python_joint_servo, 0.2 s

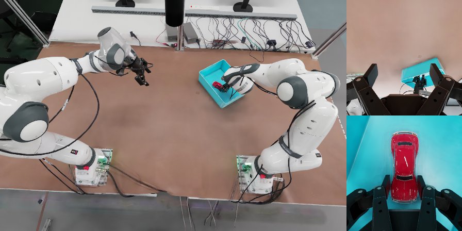R joints 5 29 12 -127 47 170 -83, 578 -348 27, 23 30 -92, 80 -59 0, 47. L joints -14 -7 -16 -128 -33 130 -100, 439 171 301, -1 -44 -90, 100 -1 0, 88. Camera -153 9 1127, 40 1 -92, 4 -100 1
right.servo_j([0.096, 0.499, 0.216, -2.210, 0.821, 2.963, -1.443])
right.gripper.move(0.047)
left.servo_j([-0.240, -0.117, -0.281, -2.233, -0.574, 2.265, -1.749])
left.gripper.move(0.088)

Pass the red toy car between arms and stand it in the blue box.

right.gripper.move(0.086)
